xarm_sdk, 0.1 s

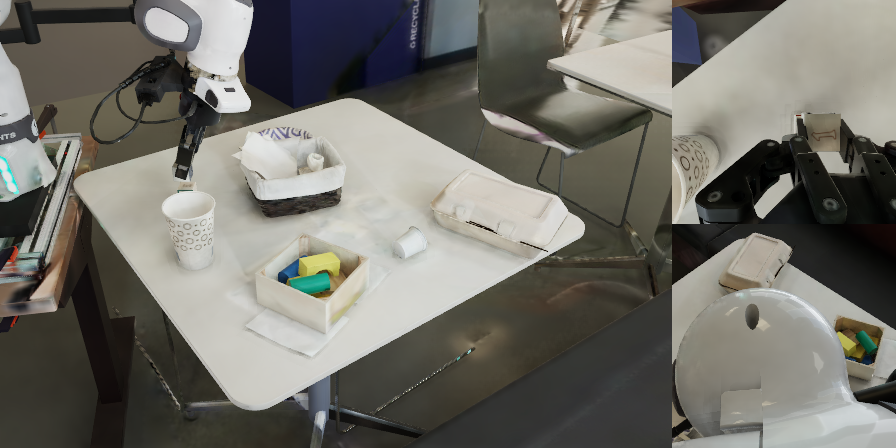R 331 -111 98, -34 7 -94, 20 98 0, 30. Camera 428 -1177 684, 15 81 -57, 99 -17 1
arm.set_servo_cartesian([330.6, -111.0, 98.2, 179.9, -20.1, 168.4])
arm.set_gripper_position(290)

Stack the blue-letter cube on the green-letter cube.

arm.set_servo_cartesian([331.4, -112.6, 98.0, 180.2, -20.3, 168.5])
arm.set_gripper_position(0)
